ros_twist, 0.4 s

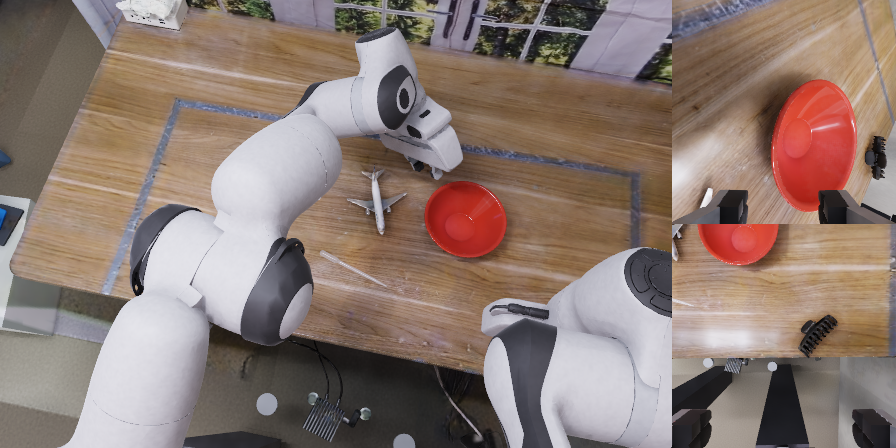R 318 -256 296, -5 -1 -100, -2 -100 1, 78. L 647 -77 118, -37 -47 -80, -50 -62 60, 39. Camera 166 11 1022, 35 7 -94, 19 -98 0

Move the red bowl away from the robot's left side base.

right_twist: {linear: {x: 0.000, y: 0.000, z: 0.000}, angular: {x: 0.00, y: 0.00, z: 0.00}}
right_gripper: {position: 0.078}
left_twist: {linear: {x: 0.006, y: -0.007, z: -0.005}, angular: {x: -0.01, y: 0.00, z: -0.02}}
left_gripper: {position: 0.042}
